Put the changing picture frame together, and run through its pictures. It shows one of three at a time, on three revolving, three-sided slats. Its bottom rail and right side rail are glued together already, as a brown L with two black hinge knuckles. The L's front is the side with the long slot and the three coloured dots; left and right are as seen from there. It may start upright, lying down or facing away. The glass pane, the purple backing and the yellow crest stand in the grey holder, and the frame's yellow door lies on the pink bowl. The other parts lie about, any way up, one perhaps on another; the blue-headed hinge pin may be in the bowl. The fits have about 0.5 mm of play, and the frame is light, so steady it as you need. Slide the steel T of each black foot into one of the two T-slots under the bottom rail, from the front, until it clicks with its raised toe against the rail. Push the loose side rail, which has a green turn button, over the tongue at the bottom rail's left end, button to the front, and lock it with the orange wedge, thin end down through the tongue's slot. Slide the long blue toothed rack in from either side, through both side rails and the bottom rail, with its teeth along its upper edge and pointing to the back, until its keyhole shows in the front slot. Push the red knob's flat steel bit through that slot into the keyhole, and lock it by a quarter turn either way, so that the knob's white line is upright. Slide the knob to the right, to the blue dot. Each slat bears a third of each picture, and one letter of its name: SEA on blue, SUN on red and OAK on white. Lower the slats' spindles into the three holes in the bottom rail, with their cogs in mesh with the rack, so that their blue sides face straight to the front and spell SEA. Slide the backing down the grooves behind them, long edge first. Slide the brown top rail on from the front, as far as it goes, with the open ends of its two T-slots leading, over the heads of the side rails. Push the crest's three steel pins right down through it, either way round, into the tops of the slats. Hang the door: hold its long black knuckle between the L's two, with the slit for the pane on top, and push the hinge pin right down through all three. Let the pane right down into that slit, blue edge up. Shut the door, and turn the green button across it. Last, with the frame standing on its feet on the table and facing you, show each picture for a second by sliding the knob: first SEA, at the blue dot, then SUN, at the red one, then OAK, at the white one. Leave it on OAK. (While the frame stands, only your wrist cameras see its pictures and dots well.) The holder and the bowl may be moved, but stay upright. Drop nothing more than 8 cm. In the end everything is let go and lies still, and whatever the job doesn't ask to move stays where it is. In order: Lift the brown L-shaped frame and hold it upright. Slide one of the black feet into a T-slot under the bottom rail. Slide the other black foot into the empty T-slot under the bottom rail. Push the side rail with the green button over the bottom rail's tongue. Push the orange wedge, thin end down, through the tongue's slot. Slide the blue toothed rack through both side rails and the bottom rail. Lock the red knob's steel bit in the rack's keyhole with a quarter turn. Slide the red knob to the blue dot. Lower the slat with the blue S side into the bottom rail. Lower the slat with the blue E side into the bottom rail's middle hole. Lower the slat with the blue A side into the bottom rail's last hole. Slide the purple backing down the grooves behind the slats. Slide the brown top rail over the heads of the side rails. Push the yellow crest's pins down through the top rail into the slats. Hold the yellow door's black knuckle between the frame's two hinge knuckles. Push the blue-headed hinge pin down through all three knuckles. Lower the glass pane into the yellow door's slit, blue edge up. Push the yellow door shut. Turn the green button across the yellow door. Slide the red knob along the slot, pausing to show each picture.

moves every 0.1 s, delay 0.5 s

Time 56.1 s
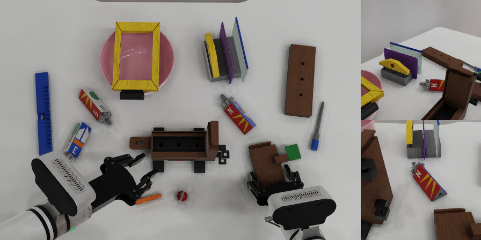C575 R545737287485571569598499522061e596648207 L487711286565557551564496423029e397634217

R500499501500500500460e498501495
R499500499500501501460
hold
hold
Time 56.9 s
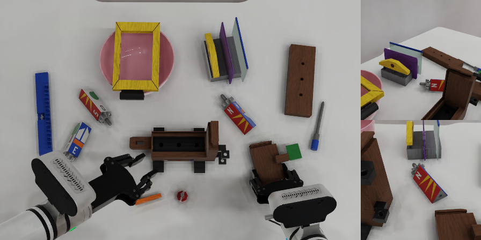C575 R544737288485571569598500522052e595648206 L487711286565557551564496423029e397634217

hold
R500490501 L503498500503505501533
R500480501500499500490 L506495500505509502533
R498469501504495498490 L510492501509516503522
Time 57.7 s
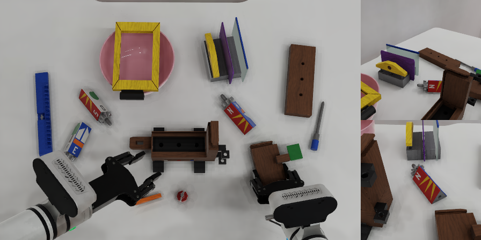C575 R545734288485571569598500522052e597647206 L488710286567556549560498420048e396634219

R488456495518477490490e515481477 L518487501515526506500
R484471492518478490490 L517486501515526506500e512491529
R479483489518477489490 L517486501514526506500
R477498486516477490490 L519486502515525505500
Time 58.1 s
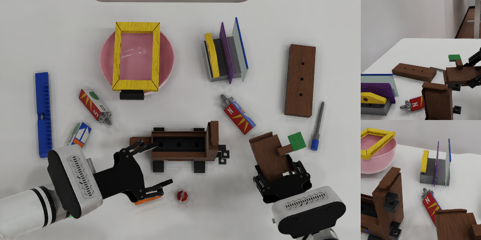C575 R543718289479563575592488536052e604641205 L494706285576553537534516407061e397630228

R478505487515478490490 L520486502515525505500
R482507489512483491490e501502516 L518487500513524506500
R488504493509489495490e499503509 L517487501513522505500
R494502496504495498490 L512491501509517503500e517494517
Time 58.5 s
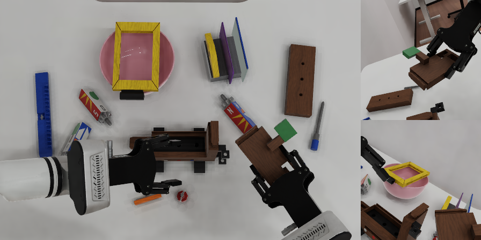C575 R536701287461546580574463557052e609635198 L501701285582554518496538408061e401626240

R498501499 L509494500506511502500
L504497501503505501500
L502499499
hold
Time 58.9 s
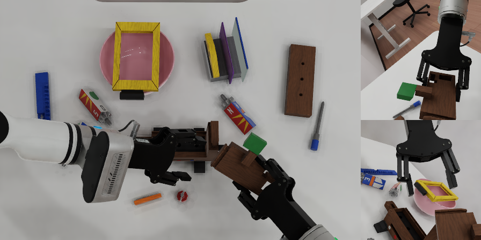C575 R528702282446537575552444565052e610635202 L508695286581559501462554424061e408621251

hold
hold
L509505499
L516510499
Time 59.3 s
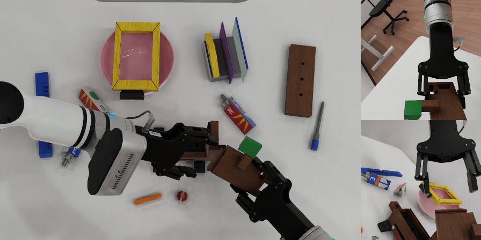C575 R528703282444536574549442565052e609635202 L511693286579561495451558434061e412619256

L513508499
L509507499
L509508500
L510508499
L508506500
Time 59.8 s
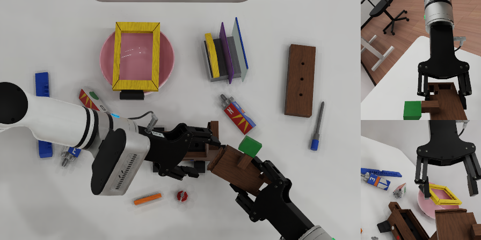C575 R527703282444536574549442565052e609635203 L513694286579561495451558434061e413620256

L506505500
L505505499
L505505499
L506505500
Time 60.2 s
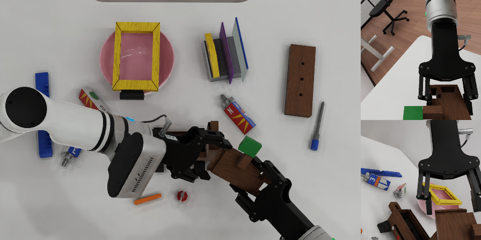C575 R527703282444536574549442565052e609635203 L517697285579561495451558434061e417622257

L505504500
L502502500
hold
L500501500500501501460
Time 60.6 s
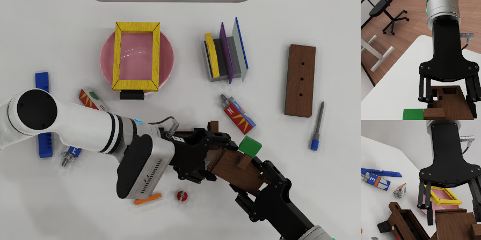C575 R527703282444536574549442565052e609635203 L520699285579561495451558434061e420624257

L500501500500501501460
L500500500500500500460
L500500499500500500460
L500500499500500500460
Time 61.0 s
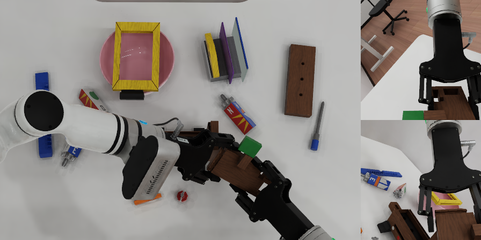C575 R527703282444536574549442565052e609635203 L521700285579561495451558434061e421625258

hold
hold
hold
hold
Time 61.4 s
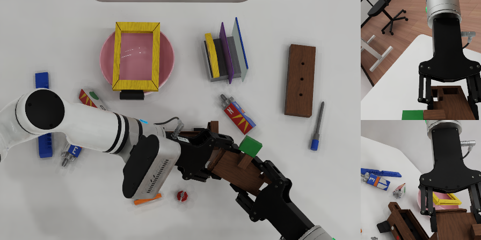C575 R528703282444536575549442565052e609635203 L521700285579561494451558435052e422625258

R499500500500500500514
R499500500500500500511
R499500500500500500510
R500499500
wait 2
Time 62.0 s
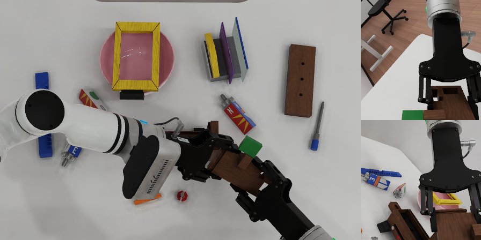C575 R528703282444536574549442565052e609635203 L521700285579561495451558435052e421625258

hold
hold
hold
hold
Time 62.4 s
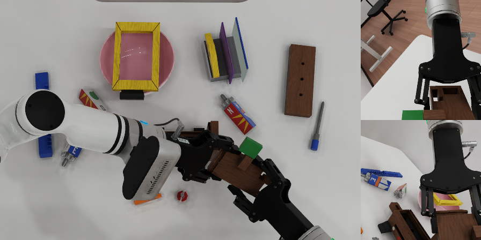C575 R527703282444536574549442565061e609635202 L521700285579561494451558435052e421625258

hold
R505497494
R509495489
R510495487
R506497491
R505497492e501496488
R504497493e501496487
R506498494
R505497495
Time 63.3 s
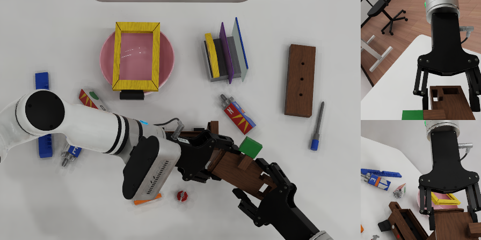C575 R529701279444536575549442565061e611633201 L521700285579561494451558435052e421625258

R505498494
R504498493
R502499495
R500499497e499499493
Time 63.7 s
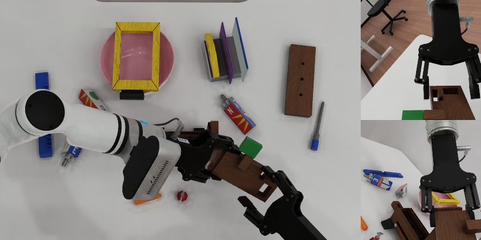C575 R531700276444536574549442565061e612631197 L521700285579561494451558435052e421625258

Re498500493
hold
hold
hold
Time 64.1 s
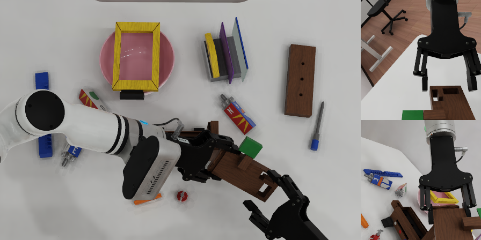C575 R533699274444536575549442565061e613630196 L521700285579561494451558435052e421625258

hold
L493497503498495499490
L487494505496490499490
L477490507493483498490
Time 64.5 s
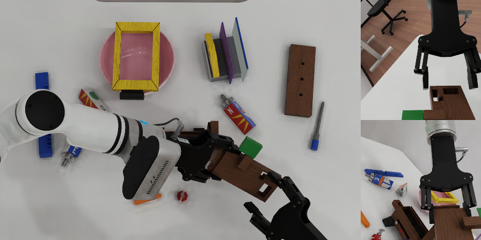C575 R533699274444536575549442565061e612629194 L521700285579561494451558435052e421624258

L471487507490478496490
L464486508489474496490
L463484508489473496490
L462484508489473496490
L462486508489473496490
L459491507489473496490e474484473
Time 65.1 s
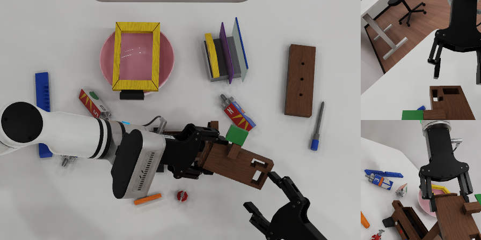C575 R533699274444536574549442565061e612629194 L515697288581559505466553422052e412622254

L455495506489473496490
L450500505491473496490
L447505504490472496490
L443512502490472496490
